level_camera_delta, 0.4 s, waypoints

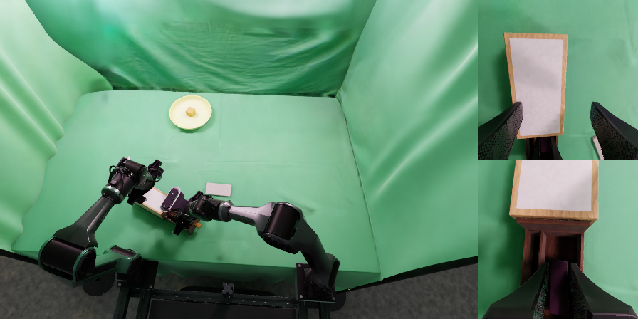R -189 982 320, -45 87 20, 44 2 90, 22. L -291 910 388, 0 99 14, 48 -12 87, 76. Camera 1019, 1 88 48, 100 -1 0

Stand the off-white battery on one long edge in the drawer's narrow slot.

R559409527484506503501 L603511531481476466499
